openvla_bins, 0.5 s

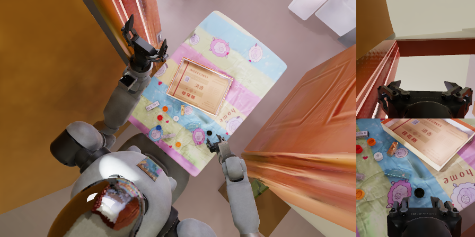R 180 99 1271, -17 -38 91, 94 -33 4, 51. L -75 -232 609, 25 -28 -93, 80 60 4, 102. Camera 1329, 1 -10 -99

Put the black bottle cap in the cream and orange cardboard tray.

123 116 157 128 129 128 27 128 128 128 128 128 128 255
